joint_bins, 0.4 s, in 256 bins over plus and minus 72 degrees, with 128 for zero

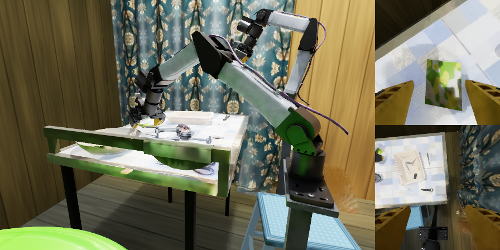R joints -12 77 98 -82 -7 -11, 278 -351 306, 48 2 -87, 1 -100 -2, 93. L joints -18 145 123 -35 5 10, 581 104 27, 49 -25 -84, -50 -87 -3, 86. Camera 77 784 227, 40 -89 -24, -91 -41 0

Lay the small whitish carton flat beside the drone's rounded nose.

128 128 128 128 128 128 255 128 127 126 130 128 128 237
